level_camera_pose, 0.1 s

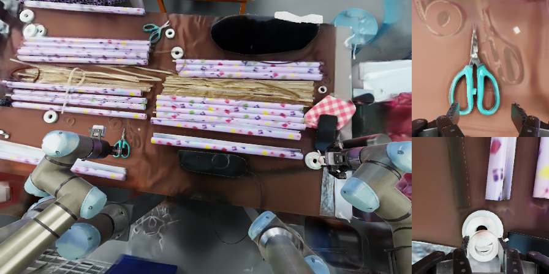R 456 739 13, -1 100 0, 2 0 100, 40. L -440 762 55, 0 100 0, 100 0 -8, 70. Camera 820, -5 99 15, 100 5 0
R614685253499600500502500600040 L390690264500600500600500492070

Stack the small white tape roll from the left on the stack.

R614686253499600500502500600000 L390692264500600500600500492070
